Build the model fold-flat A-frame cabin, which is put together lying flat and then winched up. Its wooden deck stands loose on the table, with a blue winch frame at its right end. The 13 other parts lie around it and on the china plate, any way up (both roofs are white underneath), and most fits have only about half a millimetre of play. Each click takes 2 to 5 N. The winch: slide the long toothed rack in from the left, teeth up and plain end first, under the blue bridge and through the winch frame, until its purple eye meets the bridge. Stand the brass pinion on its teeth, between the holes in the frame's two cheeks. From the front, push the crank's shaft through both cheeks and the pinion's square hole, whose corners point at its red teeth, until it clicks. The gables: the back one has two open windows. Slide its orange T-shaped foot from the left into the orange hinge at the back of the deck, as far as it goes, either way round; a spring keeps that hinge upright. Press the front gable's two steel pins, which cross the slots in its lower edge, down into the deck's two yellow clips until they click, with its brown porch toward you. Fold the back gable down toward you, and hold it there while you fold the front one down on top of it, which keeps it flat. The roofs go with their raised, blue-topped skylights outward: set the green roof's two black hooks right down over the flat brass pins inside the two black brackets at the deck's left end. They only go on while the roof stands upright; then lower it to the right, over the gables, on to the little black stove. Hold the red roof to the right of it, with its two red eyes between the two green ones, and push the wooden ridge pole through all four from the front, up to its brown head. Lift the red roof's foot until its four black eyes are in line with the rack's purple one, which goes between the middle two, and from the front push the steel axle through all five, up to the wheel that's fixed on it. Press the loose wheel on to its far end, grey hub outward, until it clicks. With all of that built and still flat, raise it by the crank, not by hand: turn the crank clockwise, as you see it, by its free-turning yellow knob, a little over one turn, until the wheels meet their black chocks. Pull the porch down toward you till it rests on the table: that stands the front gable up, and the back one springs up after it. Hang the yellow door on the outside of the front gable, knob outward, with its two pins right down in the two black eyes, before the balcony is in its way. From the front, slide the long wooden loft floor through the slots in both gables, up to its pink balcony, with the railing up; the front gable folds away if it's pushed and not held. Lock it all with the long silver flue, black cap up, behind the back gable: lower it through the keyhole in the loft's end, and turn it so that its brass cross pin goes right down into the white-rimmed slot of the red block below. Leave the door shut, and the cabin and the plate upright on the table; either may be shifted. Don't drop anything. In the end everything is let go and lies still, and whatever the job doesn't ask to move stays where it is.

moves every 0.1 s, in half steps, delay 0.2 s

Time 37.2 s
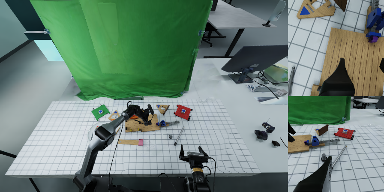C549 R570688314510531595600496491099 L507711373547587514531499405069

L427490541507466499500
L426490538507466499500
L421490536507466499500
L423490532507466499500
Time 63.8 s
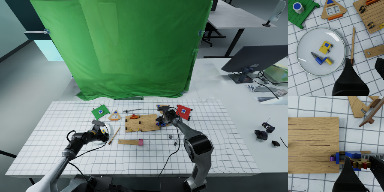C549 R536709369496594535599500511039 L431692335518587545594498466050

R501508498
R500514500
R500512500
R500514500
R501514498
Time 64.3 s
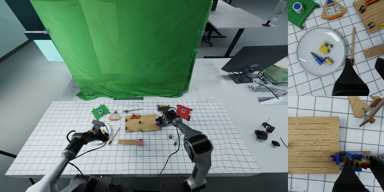C549 R536710369496594535599500512039 L431692335518587545594498466050

R501512498
R500512500
R500514500
R501512498
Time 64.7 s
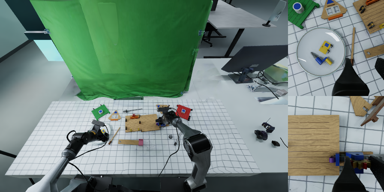C549 R536712369496594535599500512039 L431692335518587545594498466050

R501508498
hold
hold
hold
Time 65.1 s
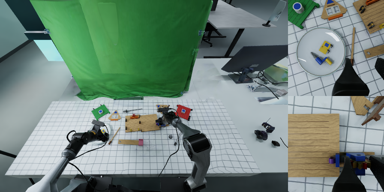C549 R536713369496594535599500512039 L431692335518587545594498466050

R501502498500500500514
R501502498500500500507
hold
hold
hold
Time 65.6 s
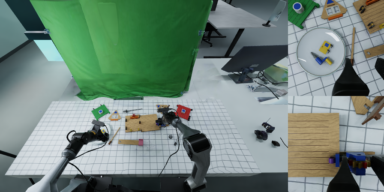C549 R536714369496594535599500512046 L431692335518587545594498466050

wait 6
R500480500
R500462500
R500448500
R497438501
R498454499
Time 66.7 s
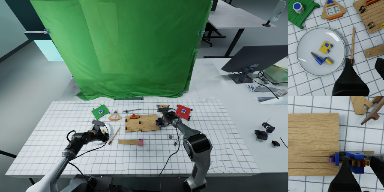C549 R537712369496594535599499512045 L431692335518587545594498466050

R498472499
R496486498
R496488498
R498488499
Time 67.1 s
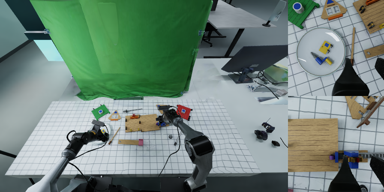C549 R537706369497593535599499511045 L431692335518587545594498466050

R497490501
R497490501
R497494501
hold
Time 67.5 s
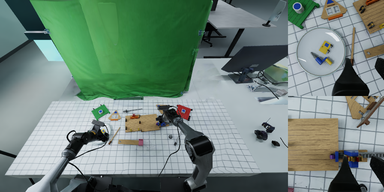C549 R536705369496594535599499511045 L431692335518587545594498466050

hold
hold
L486508506493486496510
L470518514485474494510
L461524518481464493505
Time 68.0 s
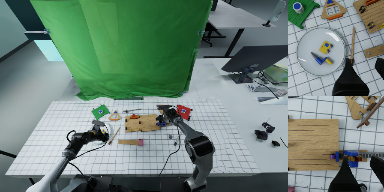C549 R536705369496594535599500512045 L431692335518588545594498467053

L458524521480460490500
L455524517479458489500
L454526515478460491500
L455526513480460492500
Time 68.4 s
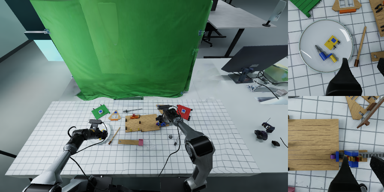C549 R536705369496594535599500512045 L425697338514591540599491486060

L454526510480458492500
L451526508480458490500
L450528506480458492500
L453526503481462493500
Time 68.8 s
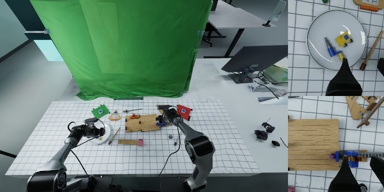C549 R536705369496594535599500512045 L417701341510594532598486511060

L461522502483466494500
L466518500485472494500
L478510500490484497500
L481508497492488498500
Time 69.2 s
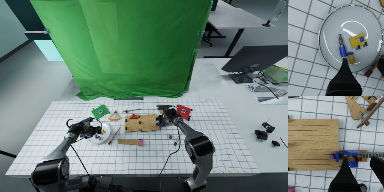C549 R536705369496594535599500512045 L410706342509596525593483533060

L483506498492488498500
L481508497492486498500
L481508497492486498500
L482508495492488498500
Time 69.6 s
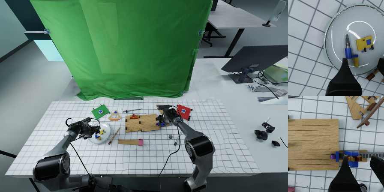C549 R536705369496594535599500512045 L407708342508597522589483541060

L484506496492488498500
L486504497494490499500
L490500497496494500500
L495498497
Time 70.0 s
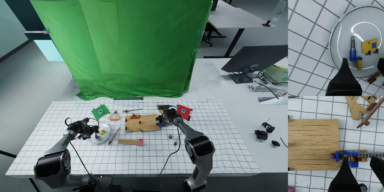C549 R536705369496594535599500512045 L405710342508598520586483548060

L496498498
L497498496
L497498496
L497498496
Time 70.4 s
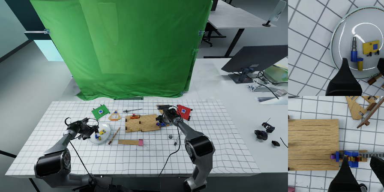C549 R536705369496594535599500512045 L404710342508598520585483550060

hold
hold
hold
hold
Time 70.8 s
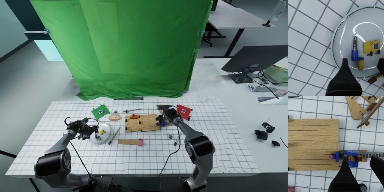C549 R536705369496594535599500512045 L404710342508598519585484550060

L503518504495502504472
L505532507494502508472
L504536509492502512485
L505526512497502510500
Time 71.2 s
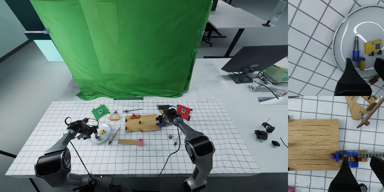C549 R536705369496594535599500512045 L404711342507598516585486551040

L505522512501502507500
L504520513
L505520512503502504500
L505518507
